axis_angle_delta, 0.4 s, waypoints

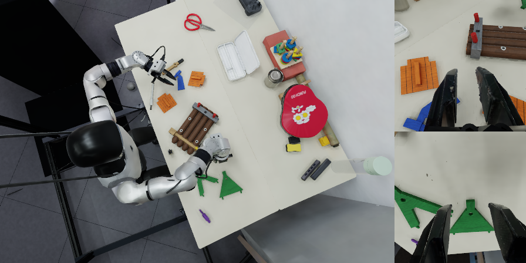R 356 -147 73, -3 -23 -97, 99 -13 0, 38. L 288 253 122, 60 -71 -37, -76 -65 0, 20. Camera 240 -160 1040, 7 17 -98, 93 -37 0

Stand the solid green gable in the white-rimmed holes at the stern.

right position: 0.2 -3.7 -0.7; rotation: -0.98 0.06 0.21 11.0; gripper: 4.0
left position: 0.0 0.0 0.0; rotation: -0.12 0.96 0.26 0.1; gripper: 2.2
